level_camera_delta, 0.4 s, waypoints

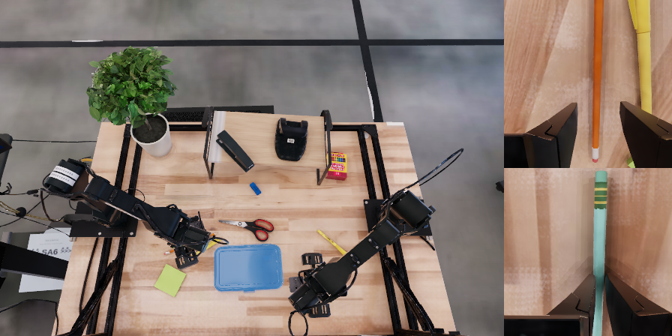R 198 1037 74, -1 100 0, -5 0 100, 6. L -211 1007 202, 0 100 0, 39 0 -92, 29. Camera 1051, 1 91 42, 100 -1 0

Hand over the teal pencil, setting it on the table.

R501500500500500500517 L500500500500500500501
